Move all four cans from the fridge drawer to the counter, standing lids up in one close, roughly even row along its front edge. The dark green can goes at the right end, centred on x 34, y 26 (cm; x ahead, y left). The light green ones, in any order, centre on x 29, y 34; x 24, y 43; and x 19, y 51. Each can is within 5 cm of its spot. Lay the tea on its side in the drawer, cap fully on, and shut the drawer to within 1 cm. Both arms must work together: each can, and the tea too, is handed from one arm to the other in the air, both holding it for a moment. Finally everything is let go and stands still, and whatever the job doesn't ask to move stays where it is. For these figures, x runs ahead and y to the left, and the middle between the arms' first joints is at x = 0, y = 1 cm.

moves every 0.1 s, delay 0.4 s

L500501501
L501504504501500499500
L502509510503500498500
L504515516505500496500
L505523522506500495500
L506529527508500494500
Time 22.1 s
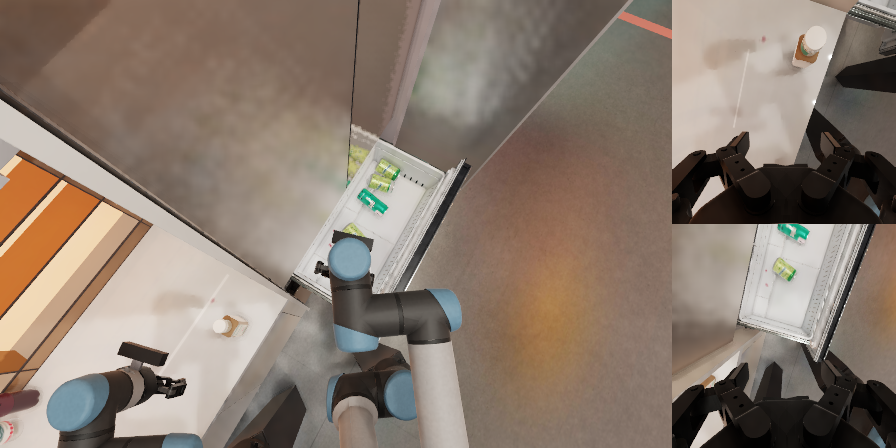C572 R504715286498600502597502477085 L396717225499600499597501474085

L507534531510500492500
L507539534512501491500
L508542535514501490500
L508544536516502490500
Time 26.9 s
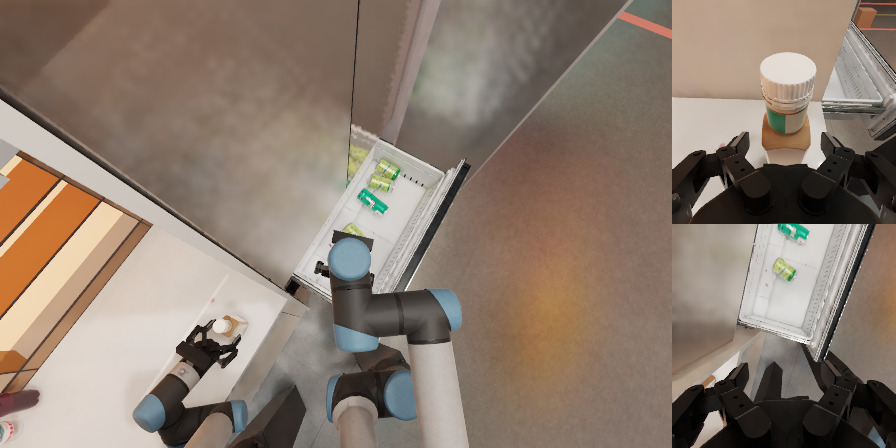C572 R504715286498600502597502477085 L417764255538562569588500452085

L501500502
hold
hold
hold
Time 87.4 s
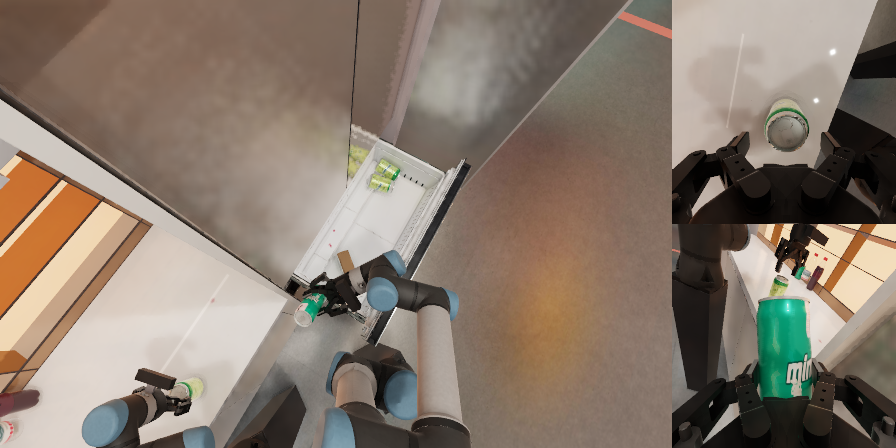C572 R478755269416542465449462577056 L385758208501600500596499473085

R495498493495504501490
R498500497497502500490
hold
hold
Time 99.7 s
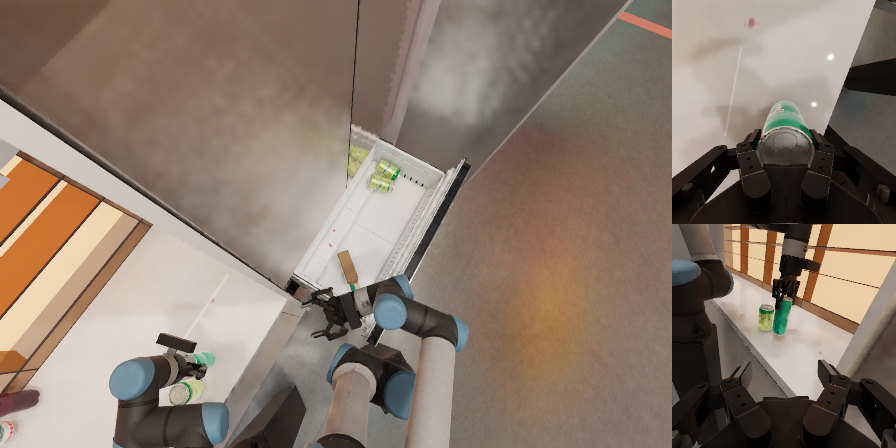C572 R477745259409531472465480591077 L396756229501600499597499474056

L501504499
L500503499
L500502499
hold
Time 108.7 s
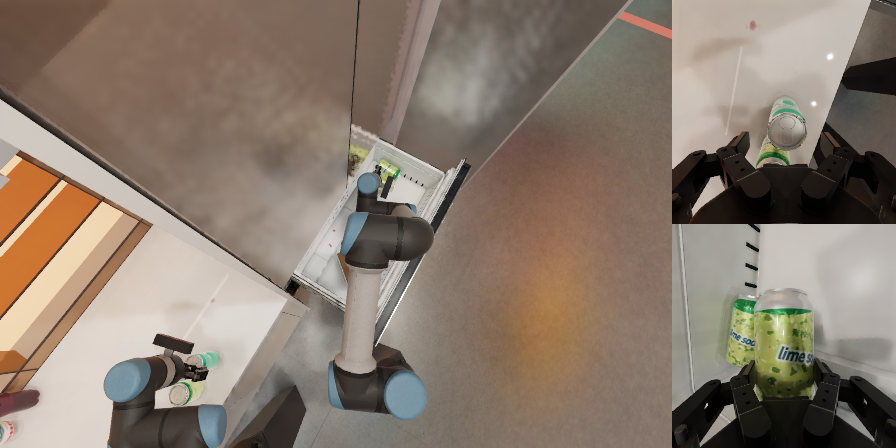C572 R543834411521587544468549419063 L396751228501600499597499474085

R500498501
hold
hold
hold
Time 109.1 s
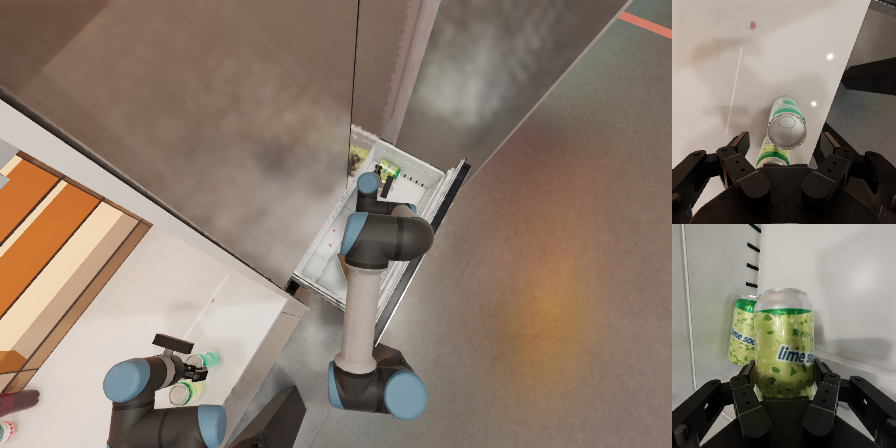C572 R543833411521587544468549419063 L396750228501600499597499474085

hold
hold
R500500499
R498498495498502503490
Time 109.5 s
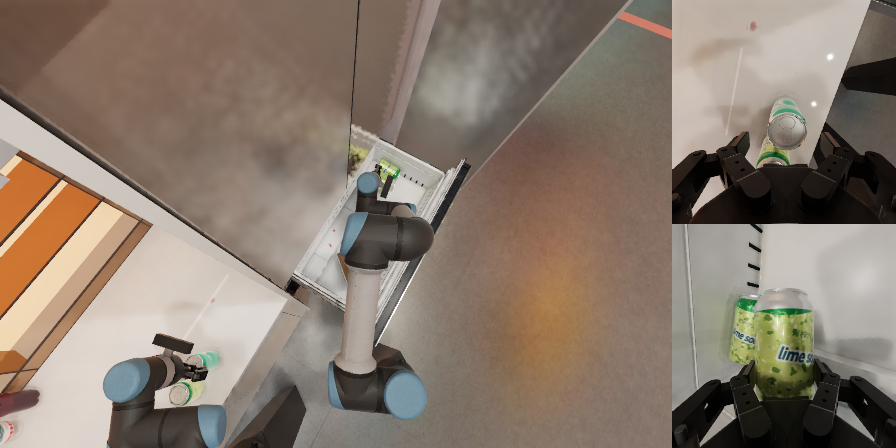C572 R543833411521587545468549419063 L396750229501600499597499474085

R496495489496503506490
R492491480493506510490
R489487469490508514490
R485482458487512517490
R480477445484515521490
R476471432480518524490
R471465419477522526490
R465459405473526528490
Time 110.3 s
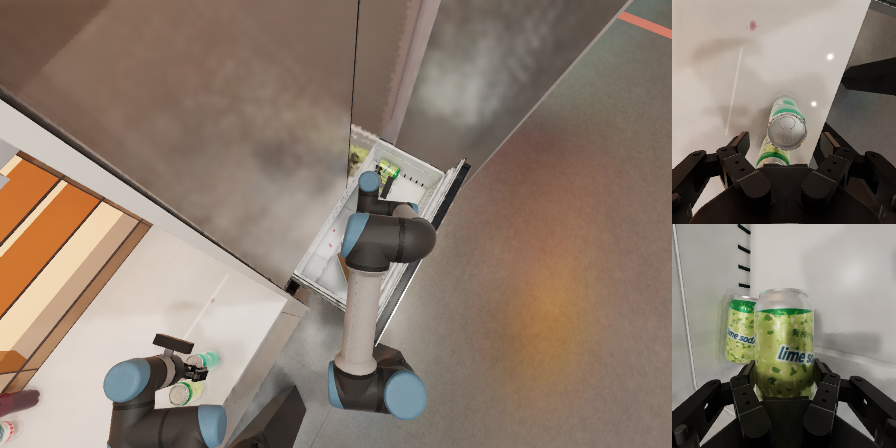C572 R541831407517590540462543418063 L396751228501600499597499474085

R460453392470529529490
R455447379467533530490
R464458404473526523490
R460453396471528522490
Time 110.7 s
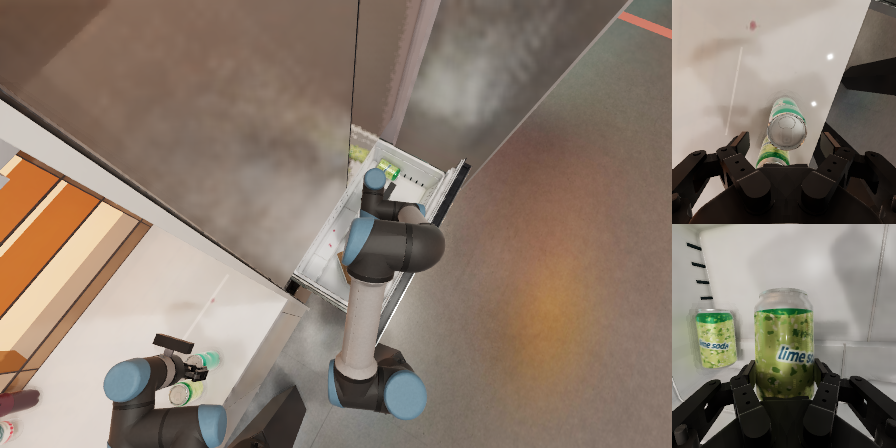C572 R536824392503597524444522420063 L396751228501600499597499474085

R455447388468531522490
R464457410474525517490
R457450397469529518490
R452443387465532519490
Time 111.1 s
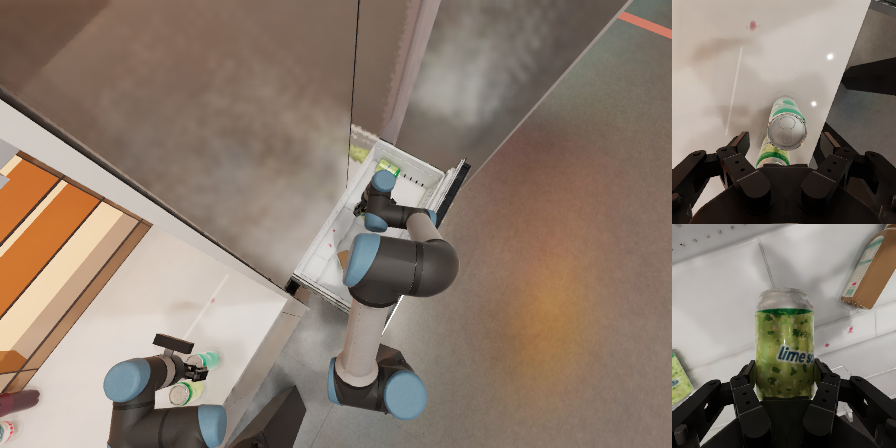C572 R526812367483599501425488434063 L396751228501600499597499474085

R460454408471526515490
R454447397467530516490
R449442391463533515490
R459454412470526512490
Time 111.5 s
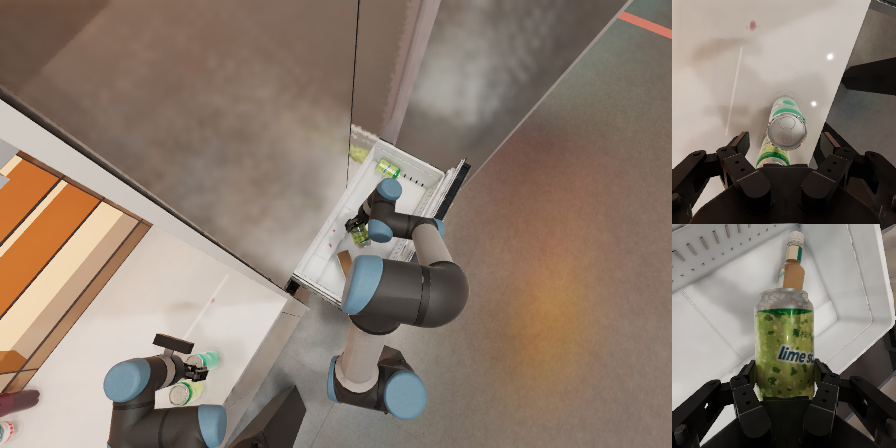C572 R516801343466593484417463459063 L396751228501600499597499474085

R454448405465529513490
R450445402461531513490
R445441395456534513490
R456453417464527510490
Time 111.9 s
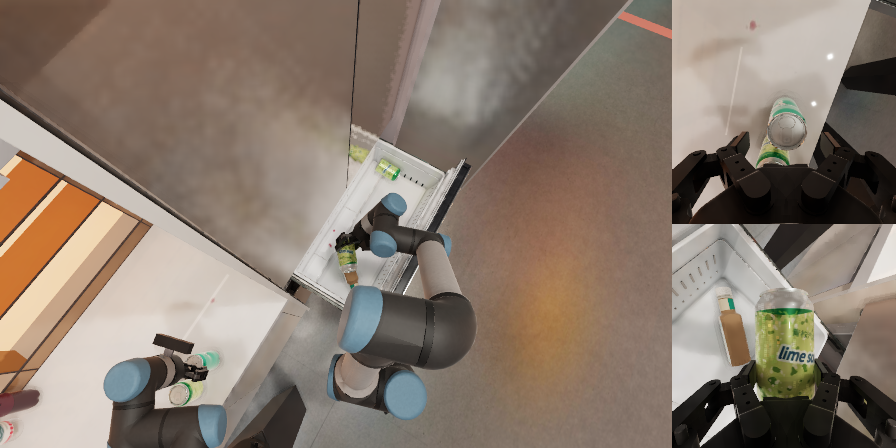C572 R505788319449581471417445492063 L396751228501600499597499474085

R455453419463527509490
R456456423462526509490
R455456424460527509490
R455458427459527509490
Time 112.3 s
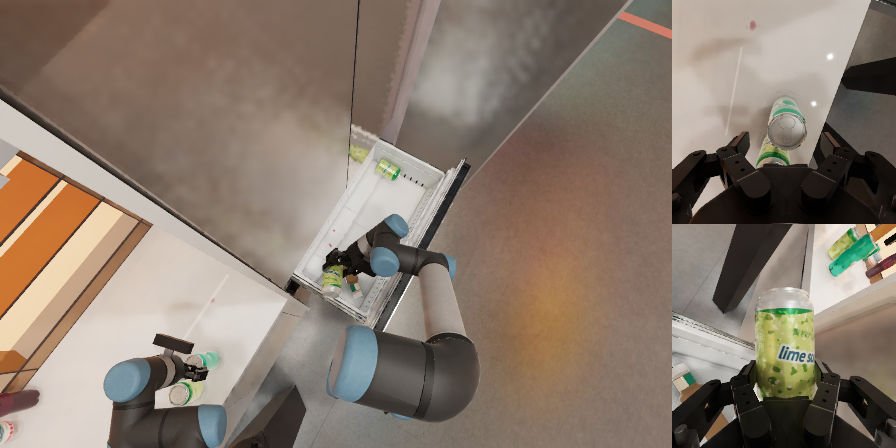C572 R494774296433565464426440530063 L396751228501600499597499474085

R458462434460525508490
R463468443463523507490
R469474453468519506490
R476480464474515505490
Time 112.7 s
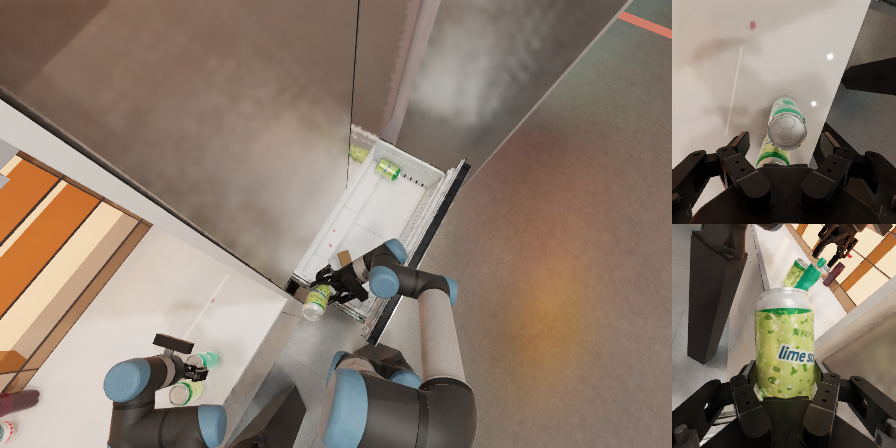C572 R483763277421548463440449562063 L396751228501600499597499474085

R483487475481511504490
R489492484487507502490
R494496491492504502490
R497498495495502501490
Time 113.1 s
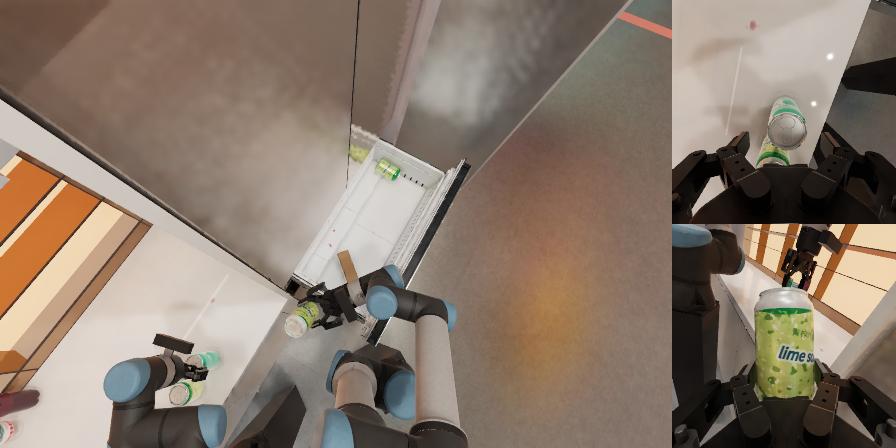C572 R474755262411532467457469585063 L396751228501600499597499474085

R498499498497501501490
hold
hold
hold
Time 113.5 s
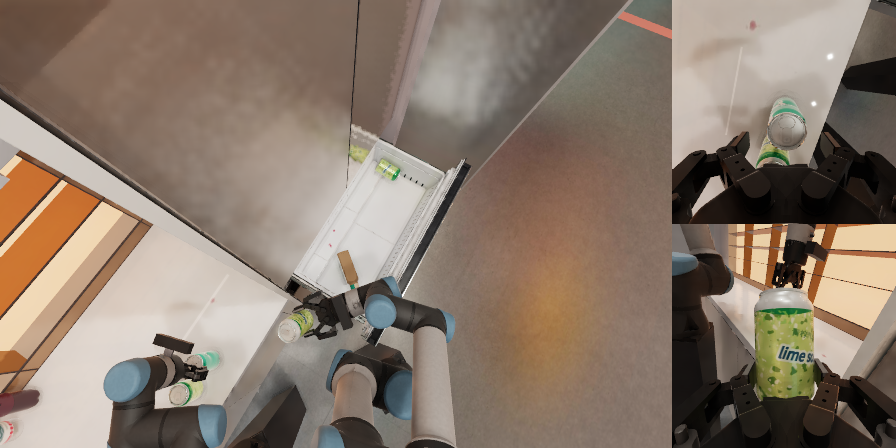C572 R471753258409526469463478591063 L396751228501600499597499474085

L506498506502503500500
L523494520506512500500
L550487538512524499500
L583479555519537497500
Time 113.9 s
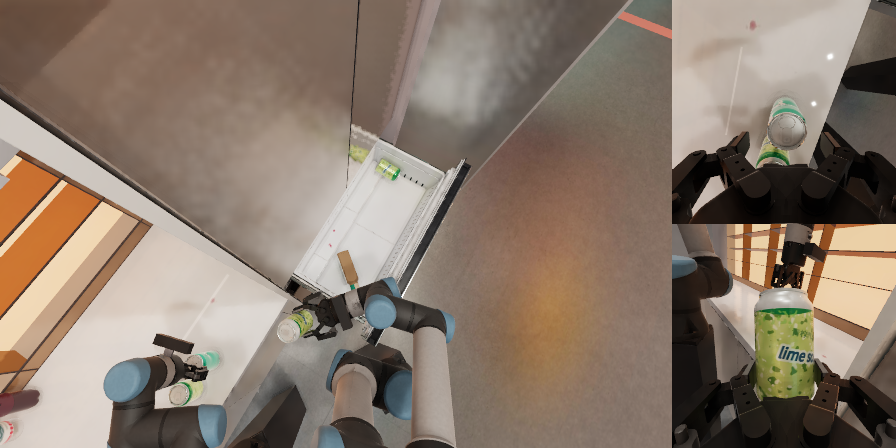C572 R471752257408526470464480591063 L396751228501600499597499474085

L616471563525549495500
L600475550521541495500
L619469543524547494500
L630464532525549492500
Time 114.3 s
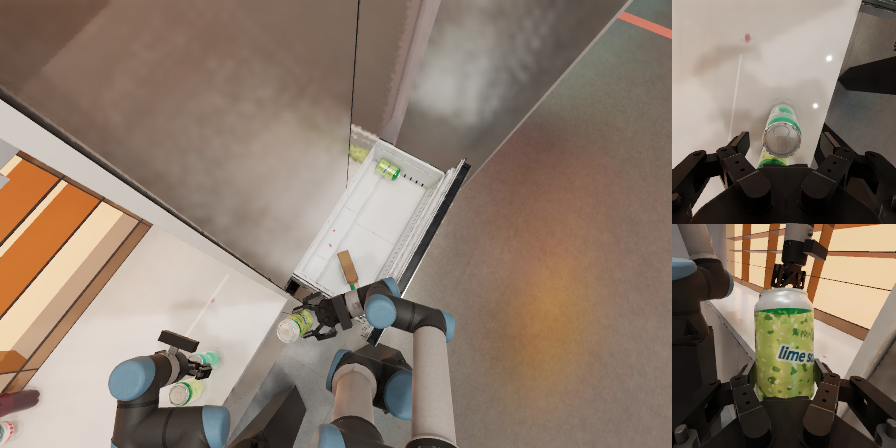C572 R471752257408525469464480591063 L401749233501600503594500466085

L606471521520540494500
L612468511520541492500
L604469502518537492500
L587473497515531493500
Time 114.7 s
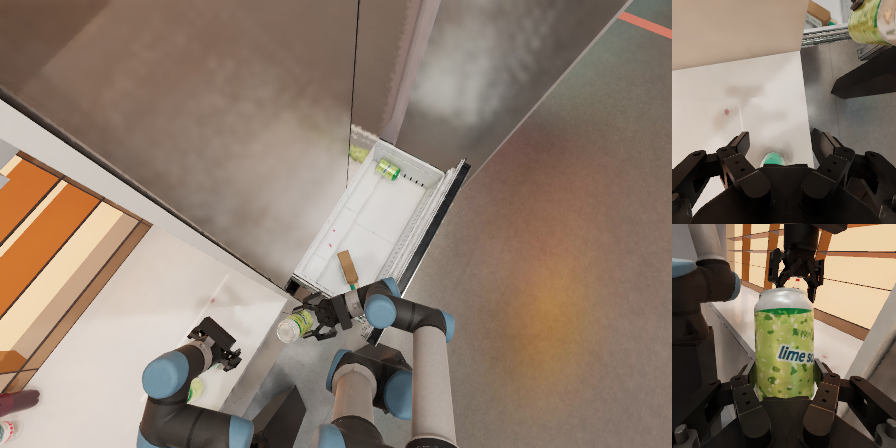C572 R471752257408525469464480591063 L426743247509597520575507435085

L563481495510523495500
L539488495506514497500
L521494496503508498500
L510497497502504499500
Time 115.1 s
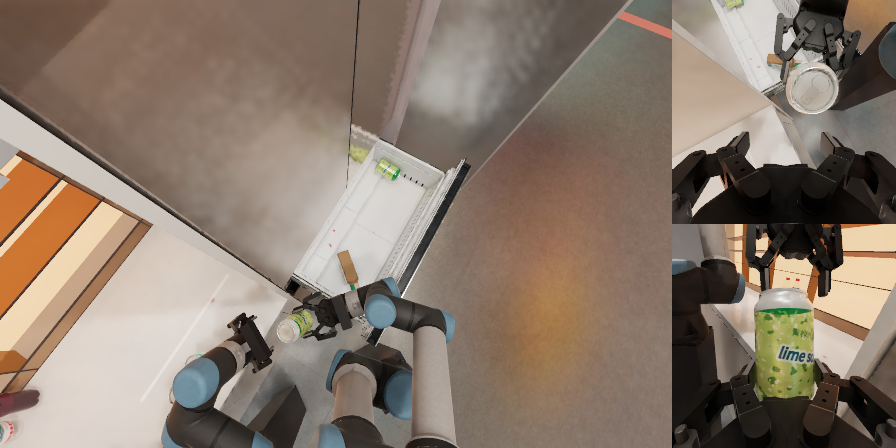C572 R471752257408525469464480591063 L453735251524592531550516415085

L505499498
L503500499
hold
hold
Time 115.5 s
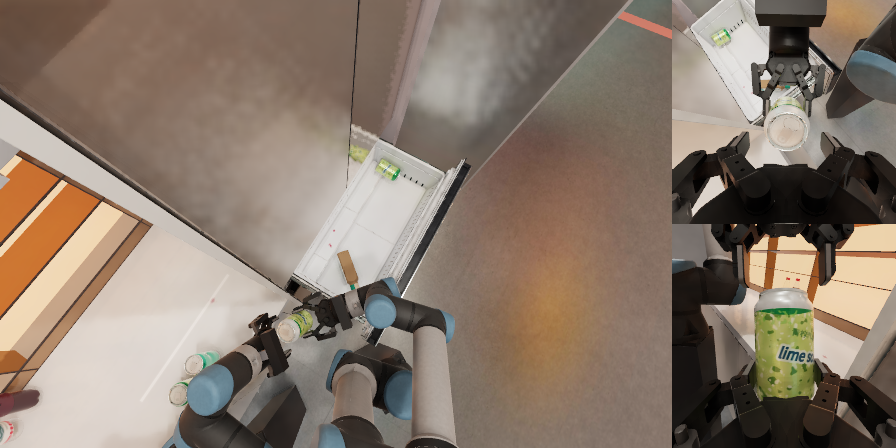C572 R471752257408525469464480591063 L465731250531589533538520410085

hold
hold
hold
L503511505
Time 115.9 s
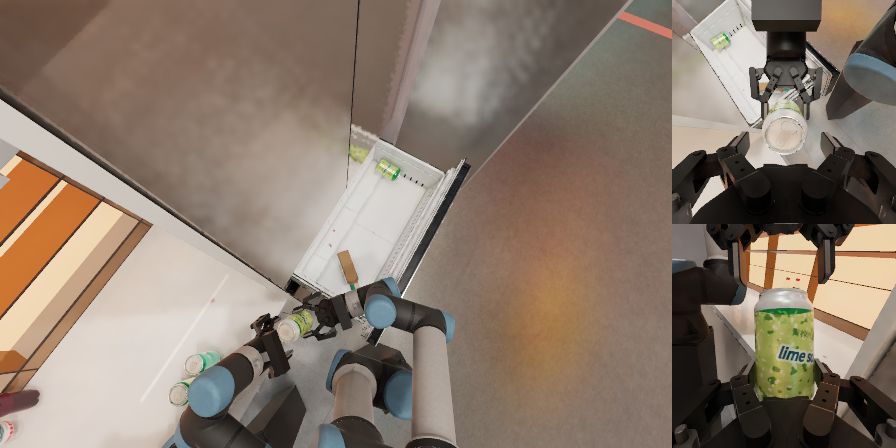C572 R471752257408525469464480591063 L466731250532589533536521409085

L510532512499500500500
L513543516
L512539514
L509528509
L505517505
L503509502
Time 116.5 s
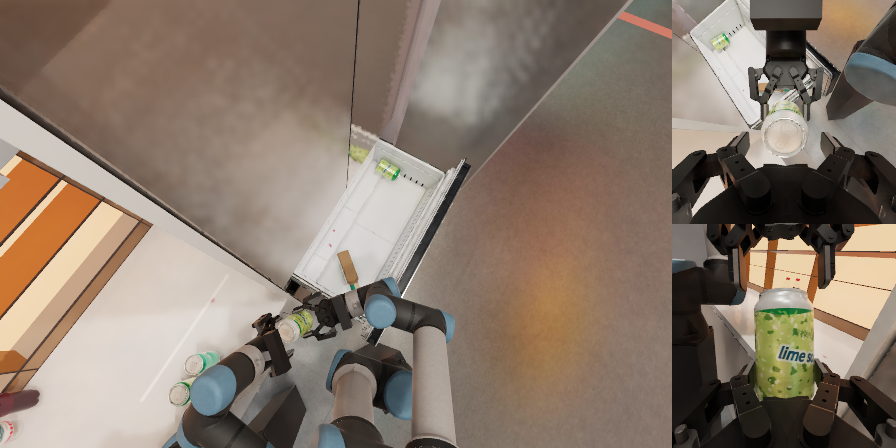C572 R471752257408525469464480591063 L467733251533588534536521409085

L501505501
L501503501
L500502500
hold
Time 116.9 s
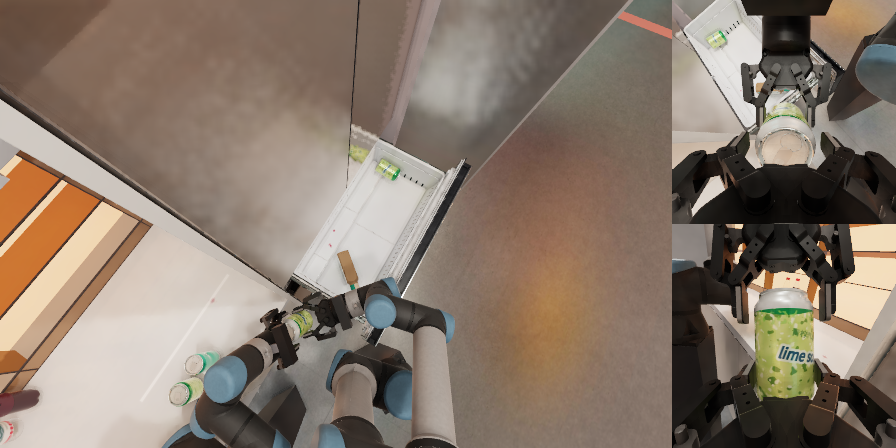C572 R471752257408525469464480591063 L469741254533589533536521409085

hold
hold
hold
L500499500499500500463
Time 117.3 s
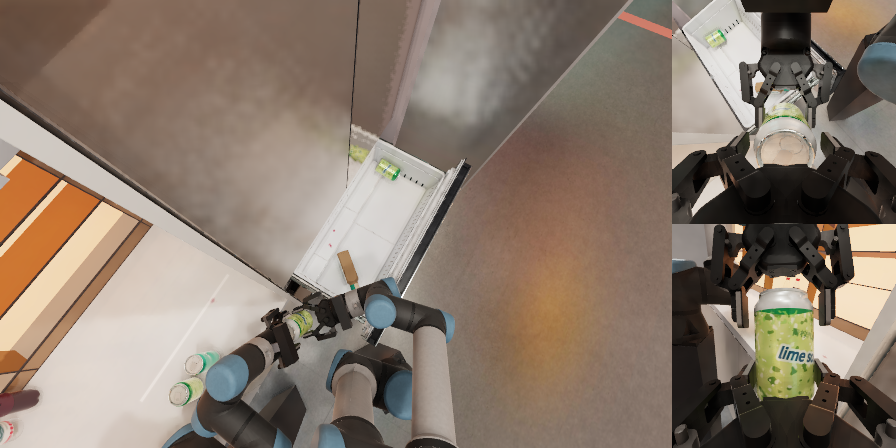C572 R471752257408525469464480591063 L469742254533589533536520409085

L500499500499500500463
L500499500499500500463
hold
L500498501500500500475
L499498501500500500485
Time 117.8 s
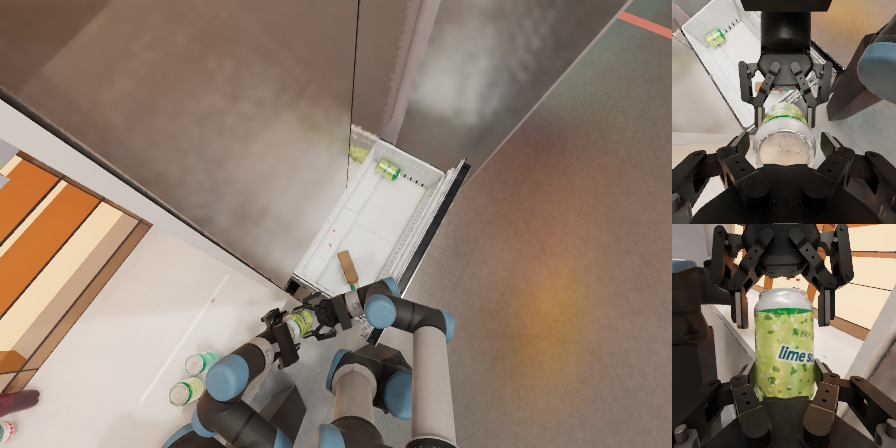C572 R471752257408525469464480591063 L469742254532589532536520409085

L499498501500500500485
L499498502501500500485
L499498502
L499498502
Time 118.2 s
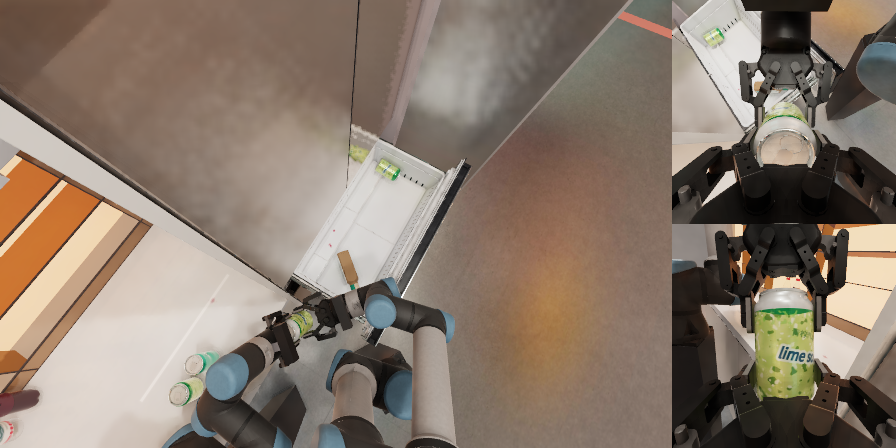C572 R471752257408525469464480591063 L469742254532589532536519409063

L499498502
L499498502
L499498502
L499498502
L499498502
L499498502
L499498502
R500499501501500500514 L499498502
R501499501501500500514 L499498502
R501499501501500500514 L499498502
R501499501501500500514 L499498502
R505498502501500500511 L499498502
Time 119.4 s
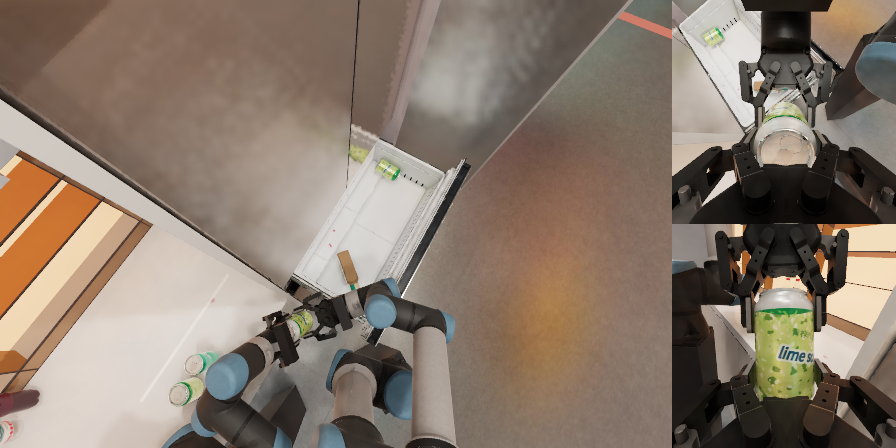C572 R471752257408525469464481591063 L469742254532589531536519409063

R508498503 L499499501
R511497504
R512497504
R512497504
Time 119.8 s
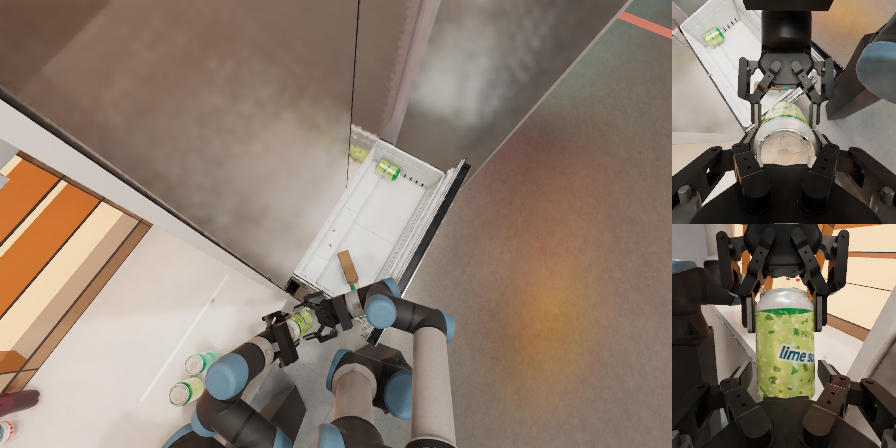C572 R471752257408525470464480591077 L469742254532589532536520409063

R511497504
R511497504
R510497504
R507498503
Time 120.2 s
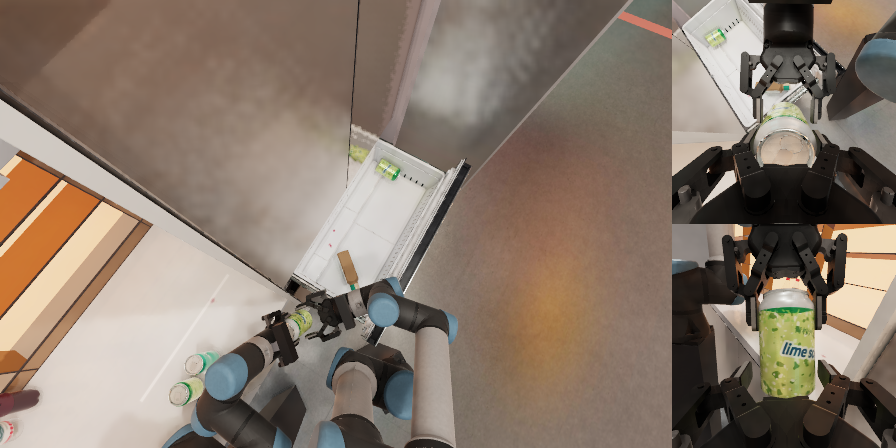C572 R473752258408525470464480591077 L469742254532589533536520409063

R507493503
R508488503
R509484503
R507486502
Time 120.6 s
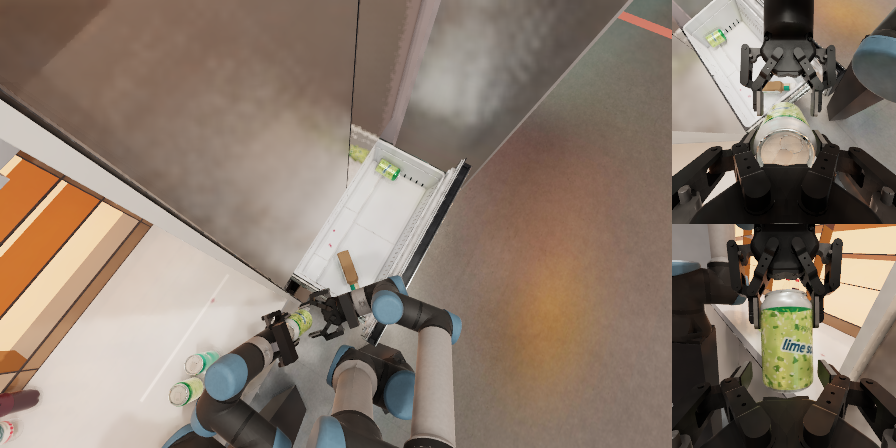C572 R475751259408525470464480591077 L469741254532589533536520409063

R505490502
R503494501
R502497501
R501498501
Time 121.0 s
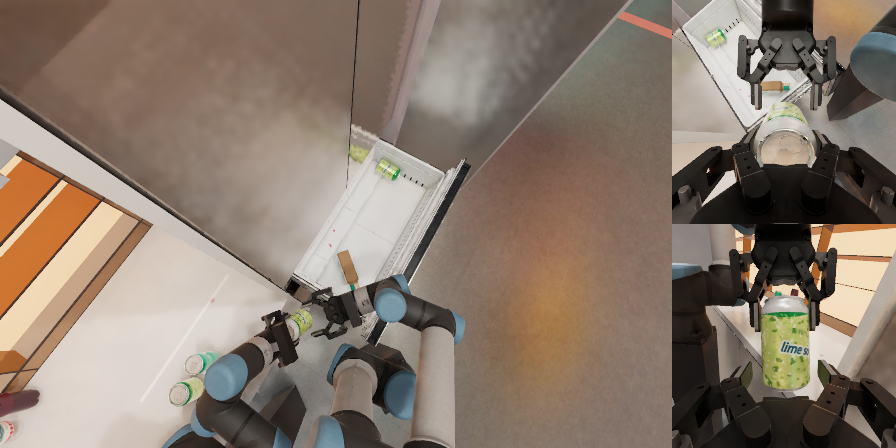C572 R477749259408525470464480591077 L469742254532589533536520409063

hold
hold
hold
hold
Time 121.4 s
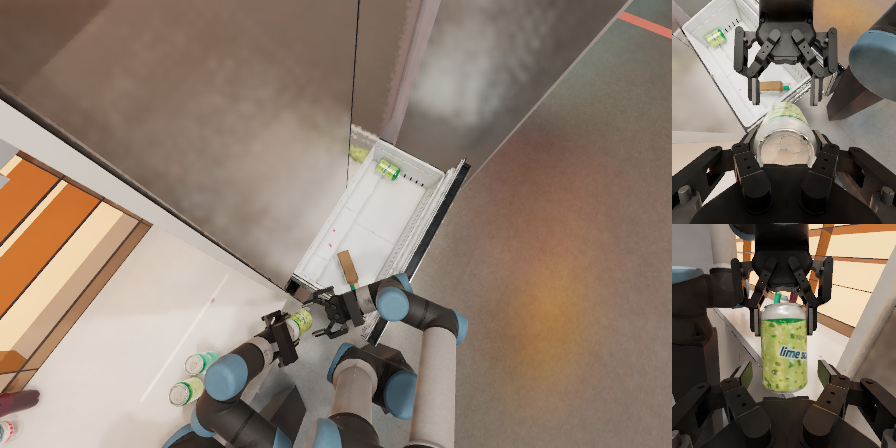C572 R478747259408525470464480591077 L469742254532589533536520409063

hold
L496499501
L484497504499497501490
L464493507497492503490
L440488509496487505490
L414483508494482507490
L391478503493477508490
L371473492491473509490
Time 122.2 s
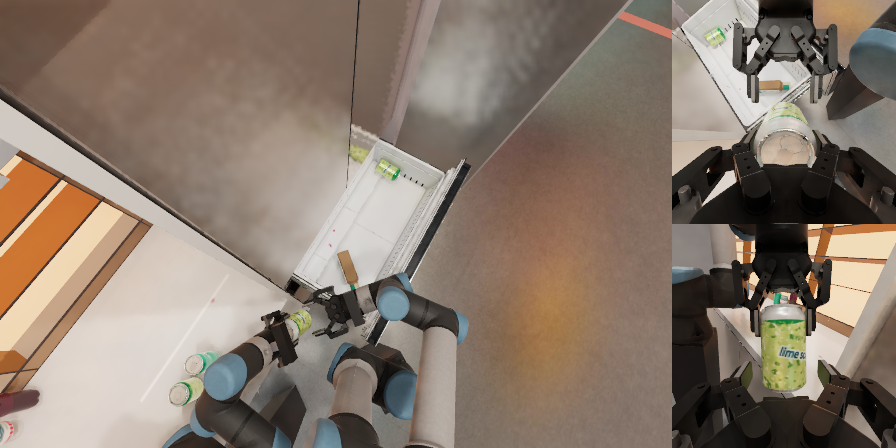C572 R478747260408525470464480591077 L468742254532589532537520409063

L395477491493478507490
L386473477491476507490
L379470461489473507490
L403475465491478505490
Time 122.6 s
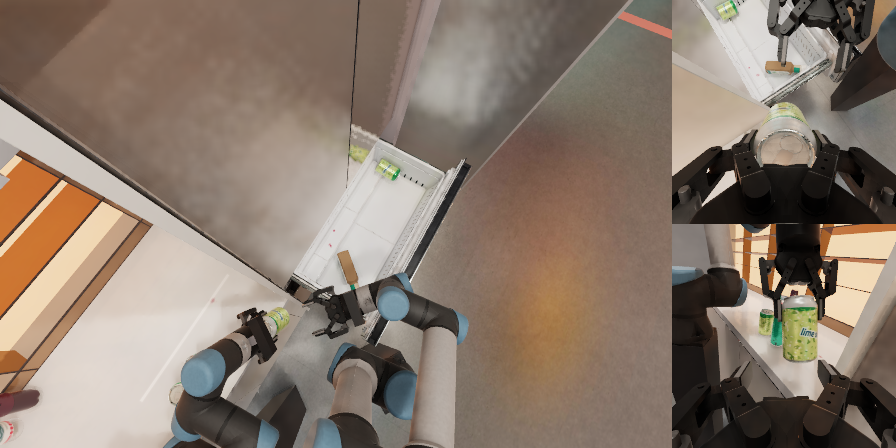C572 R478747260408525470464480591077 L449739256523592531548517414063

L394470447490475505490
L392466429488473504490
L414472439491478503490
L413468422489476503490
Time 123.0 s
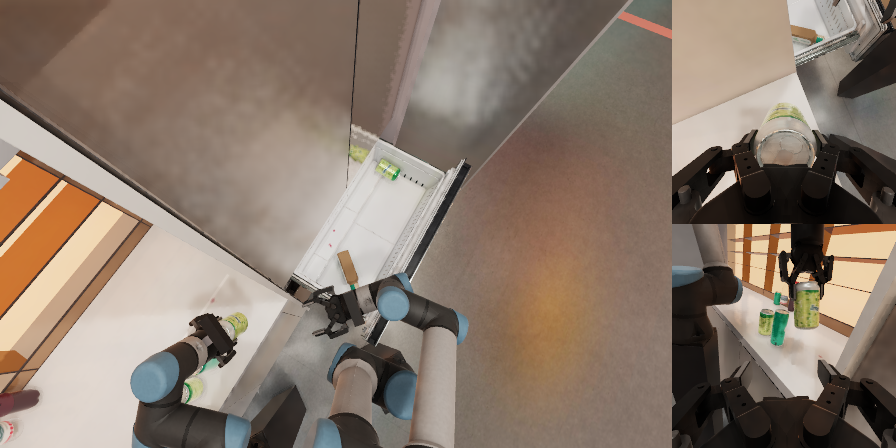C572 R478747260408525470464480591077 L422733251511596527563514424063

L418466408488475502490
L438472424490480501490
L442470413489478500490
L451469407489478499490
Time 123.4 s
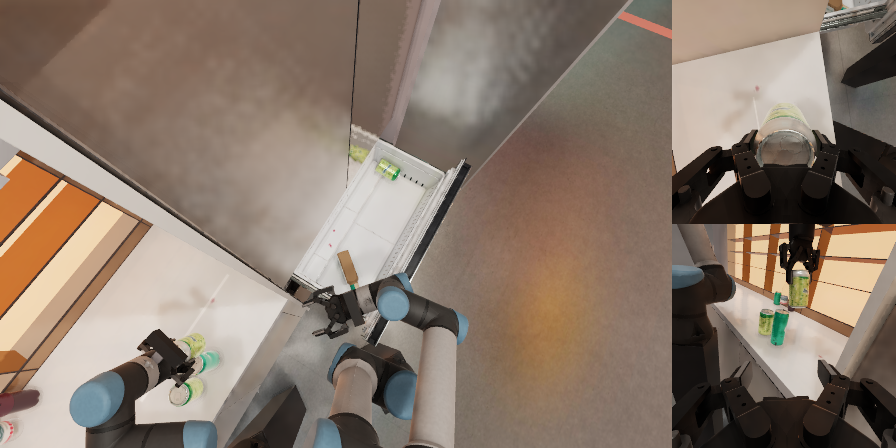C572 R478747260408525470464480591077 L397727237503598520577510437063

L458468401489477498490
L467469403490478498490
L477473415492481498490
L486479435494486499490
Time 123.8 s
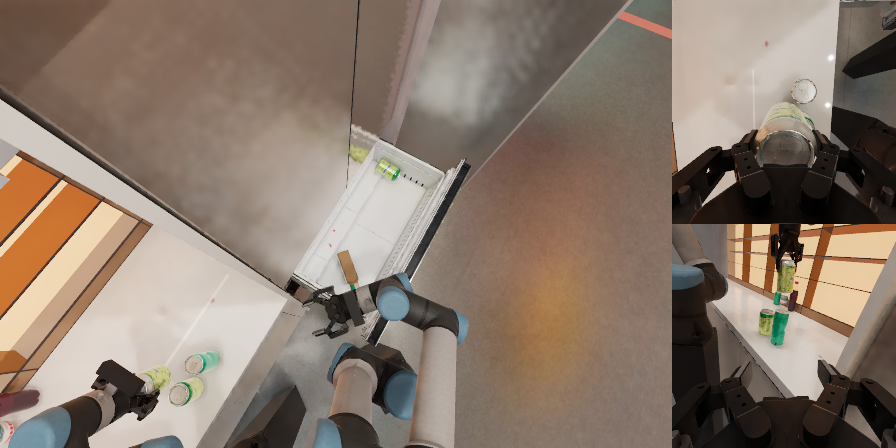C572 R478747260408525470464480591077 L381720218499599510588506452063

L492486457496491499490
L495491475498495500490
L497494487
L498496494
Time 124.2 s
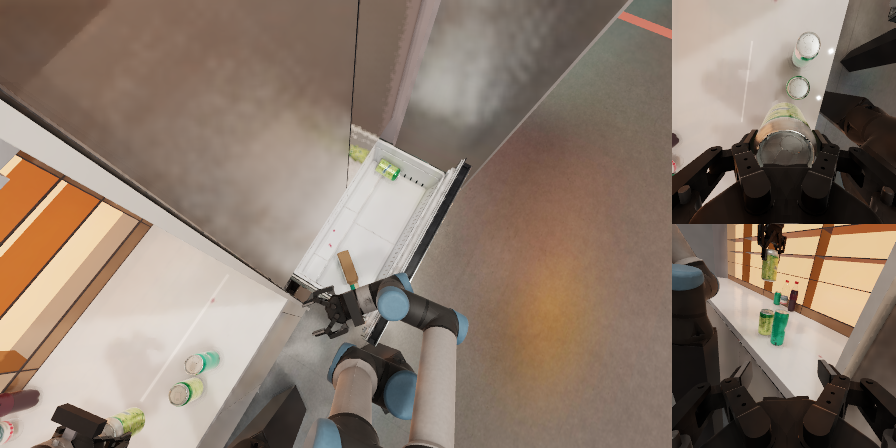C572 R478747260408525470464480591077 L372713195500600502595501468063

L498497497
L499498498
L499498499
hold
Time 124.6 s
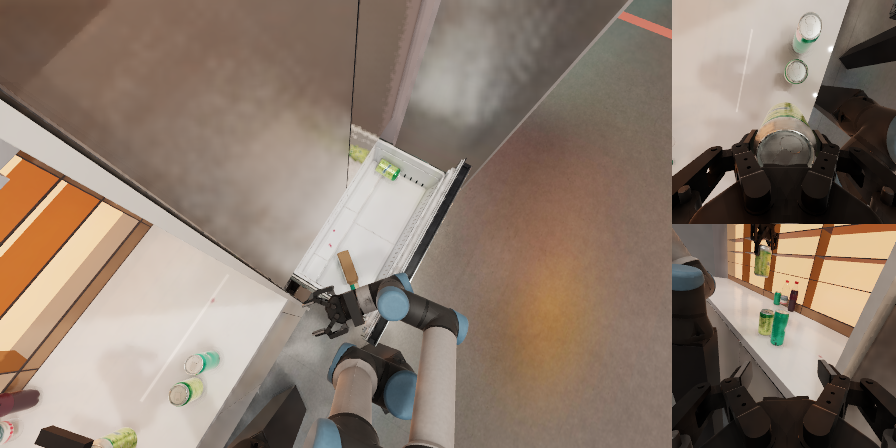C572 R478747260408525470464480591077 L371711187501600499596499474063

hold
hold
hold
hold
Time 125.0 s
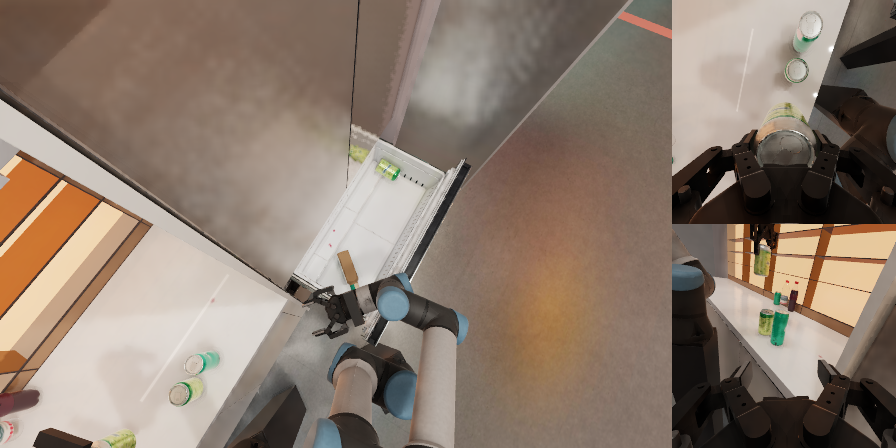C572 R478747260408525470464480591077 L371710187500600499597499474063

hold
L499505502
L496519506
L493539511
L490563515
L489586516
L491604513
L495616507
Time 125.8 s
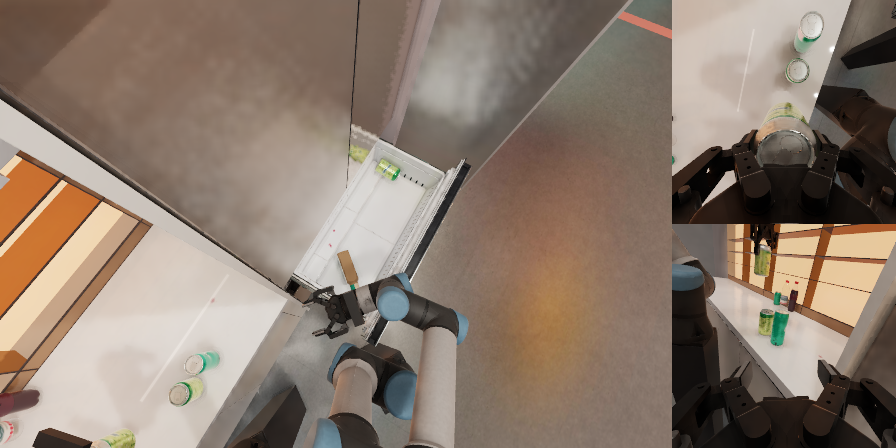C572 R478747260408525470464480591077 L370711187500600500597500474063

L501620499
L506617491
L511606485
L513589482
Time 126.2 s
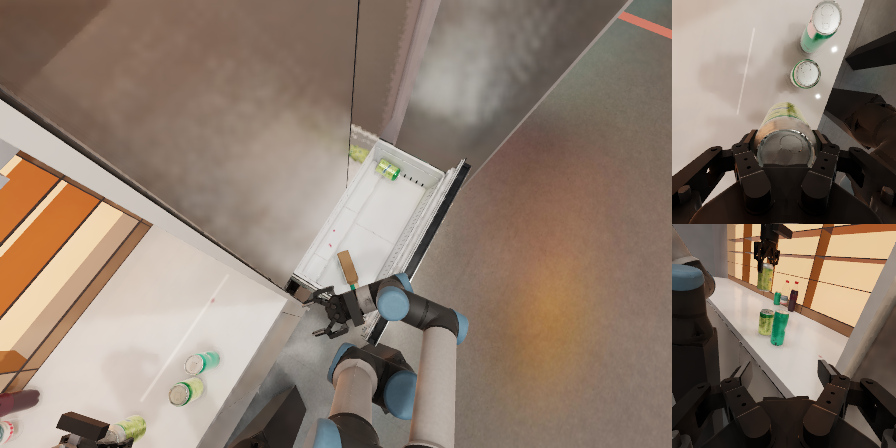C572 R478747260408525470464480591077 L367729191500600500597500474063

L512567483
L509544487
L506527491
L504515494
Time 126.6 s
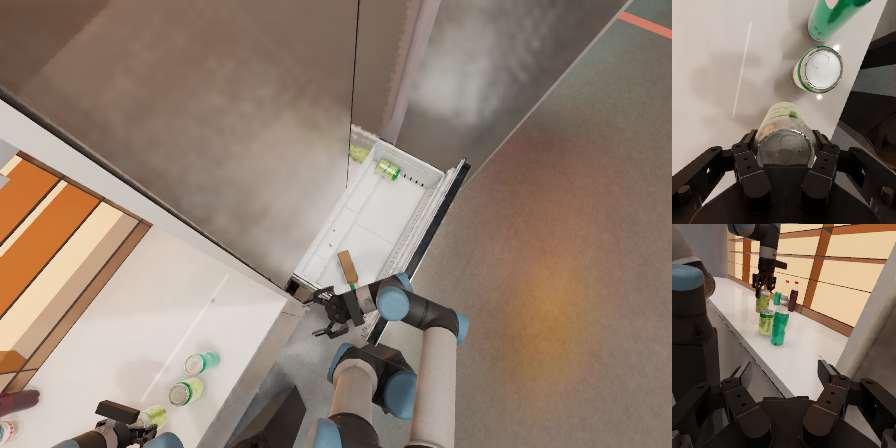C572 R478747260408525470464480591077 L368756190500600500597500474063

L503509496
L502505497
L502504498
L501503499
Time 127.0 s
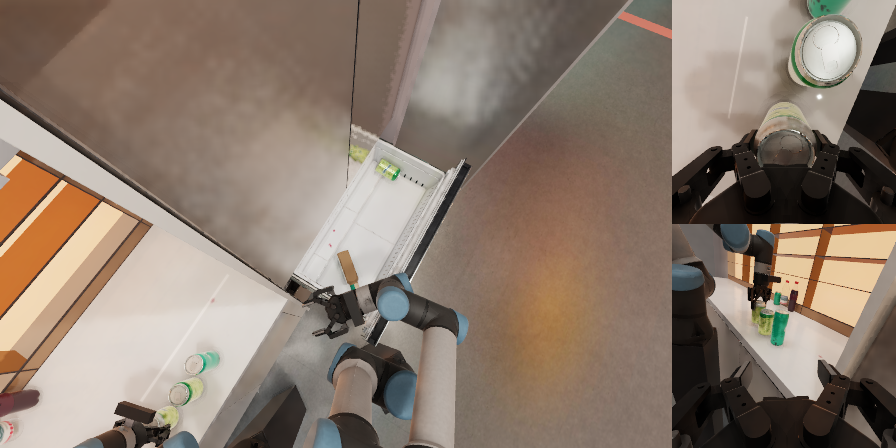C572 R478747260408525470464480591077 L370768187500600500597500474063

L501502499
hold
hold
hold
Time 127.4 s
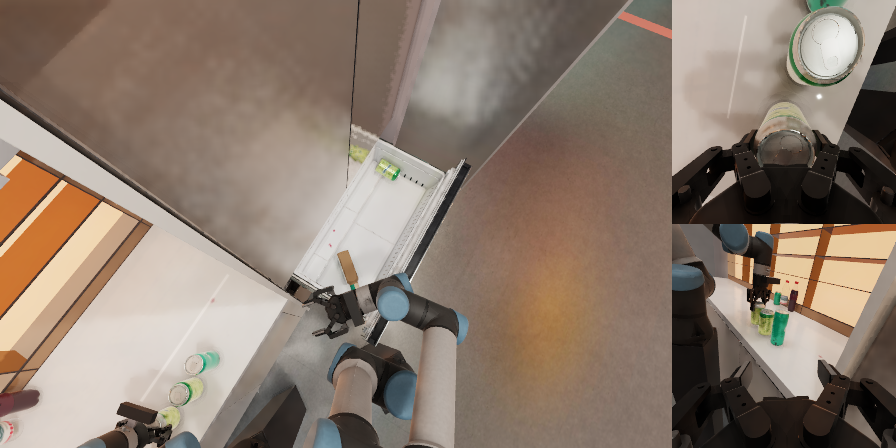C572 R478747260408525470464480591077 L370770187500600500597500474063

hold
R501501501501500499500
R505503505503498498500
R510507511508495497500
R517512519513491496500
R525517529519487495500
R533524540525483493500
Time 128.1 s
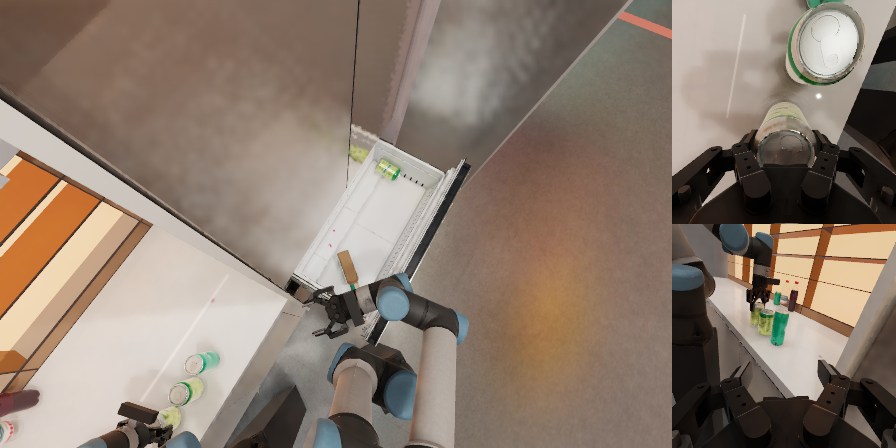C572 R478747260408525470464480591077 L371770186500600499597500474063

R542531552530480491500
R549538565534476489500
R556545578538472488500
R562553591541469486500
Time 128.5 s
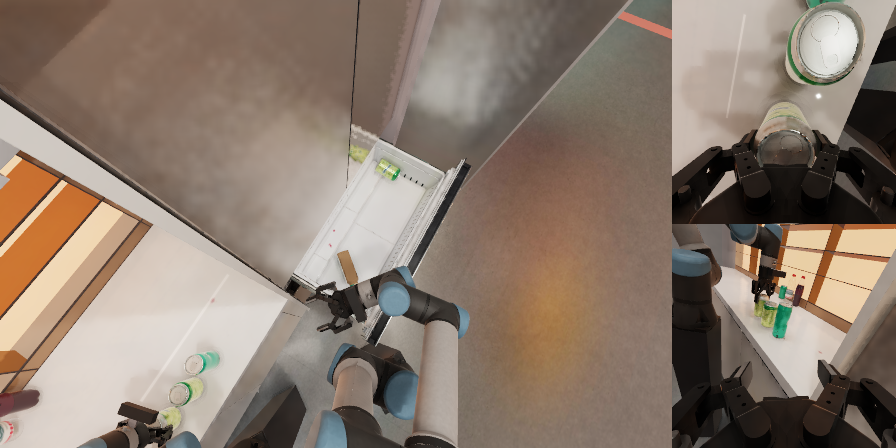C572 R482749263411531467458472586077 L371770186500600499597499474063

R567560604543466485500
R553548584533473488500
R555552594534472486500
R558557605535470484500
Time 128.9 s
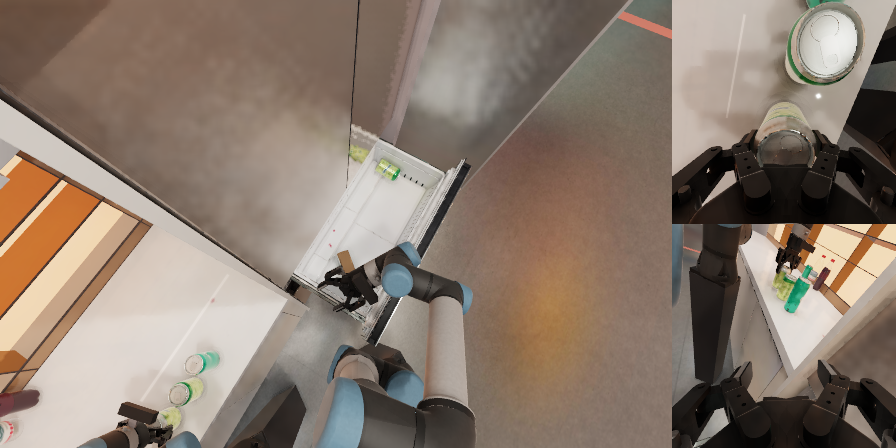C572 R493758277421548461440456567077 L371770186500600499597499474063

R546546586528476487500
R552552601531472485500
R555557614533469482500
R544546593527475485500
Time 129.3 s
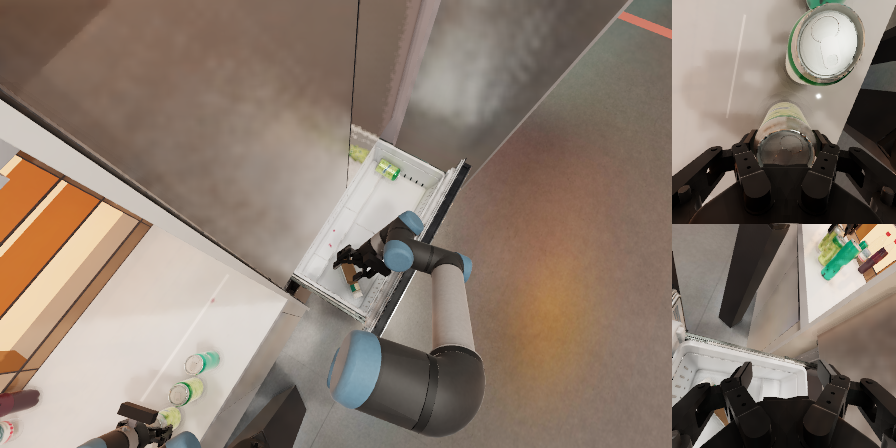C572 R507771299438568462422447534077 L371770186500600499597500474063

R548552608529472482500
R550556619531470480500
R540544597525476484500
R542548608527474481500
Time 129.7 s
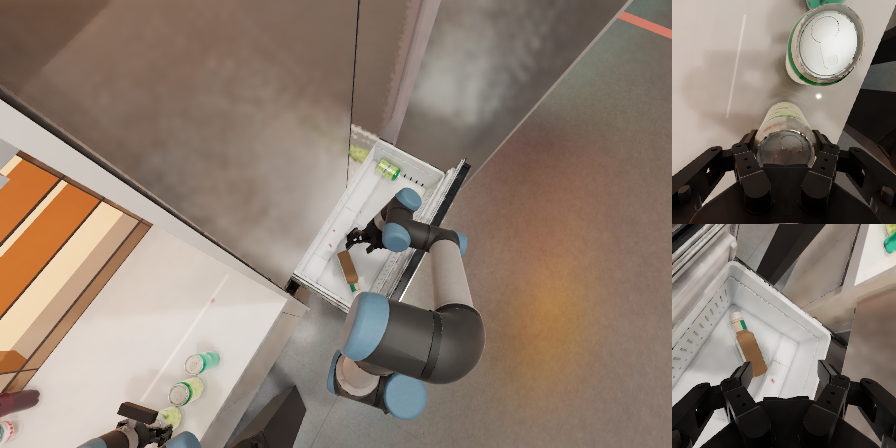C572 R519784323455584469412453501077 L371770186500600499597500474063

R542550615528473478500
R533539592522478482500
R533541600524477479500
R532541602524477477500
